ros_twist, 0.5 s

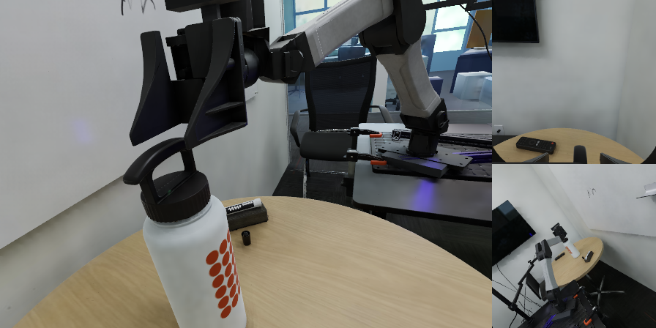R 649 -6 292, 86 51 2, 51 -86 2, 60. Camera 710 212 354, -50 -75 -42, -79 60 -12

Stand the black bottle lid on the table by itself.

twist: {linear: {x: -0.001, y: 0.000, z: -0.001}, angular: {x: 0.00, y: 0.01, z: -0.01}}
gripper: {position: 0.060}
